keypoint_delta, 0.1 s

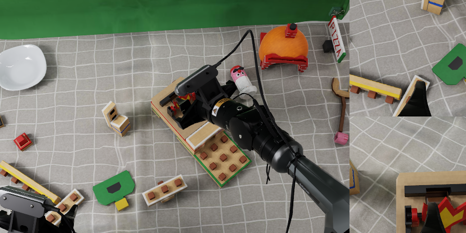R 33 808 382, -45 68 58, 79 0 62, 46. L -218 760 134, 19 72 67, 96 0 -27, 57. Camera 929, 0 92 38, 100 0 0

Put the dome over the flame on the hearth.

R536490506505478533506479516 L500500500504500499495500501
